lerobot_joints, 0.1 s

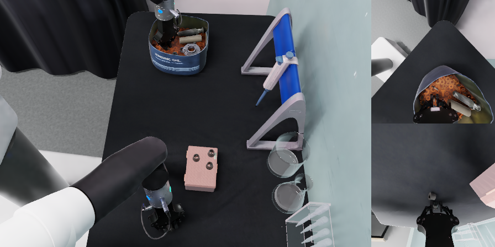R joints 90 11 -127 -72 15 35 57, 471 -123 14, 16 -27 -95, 88 48 1, 23. L joints -105 66 130 -86 128 -53 38, 386 436 82, -1 1 -100, 67 74 1, 10. Camera 533 -286 888, -6 48 -88, 99 12 0
{"right_j1.pos": 90.4, "right_j2.pos": 10.8, "right_j3.pos": -127.1, "right_j4.pos": -72.0, "right_j5.pos": 14.8, "right_j6.pos": 35.1, "right_j7.pos": 57.0, "right_grip.pos": 32, "left_j1.pos": -105.2, "left_j2.pos": 66.3, "left_j3.pos": 129.9, "left_j4.pos": -86.2, "left_j5.pos": 128.3, "left_j6.pos": -52.7, "left_j7.pos": 38.2, "left_grip.pos": 14}

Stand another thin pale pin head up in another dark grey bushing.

{"right_j1.pos": 90.3, "right_j2.pos": 10.8, "right_j3.pos": -126.9, "right_j4.pos": -72.0, "right_j5.pos": 14.5, "right_j6.pos": 35.2, "right_j7.pos": 57.1, "right_grip.pos": 33, "left_j1.pos": -105.2, "left_j2.pos": 66.3, "left_j3.pos": 130.0, "left_j4.pos": -86.1, "left_j5.pos": 128.4, "left_j6.pos": -52.8, "left_j7.pos": 38.5, "left_grip.pos": 14}
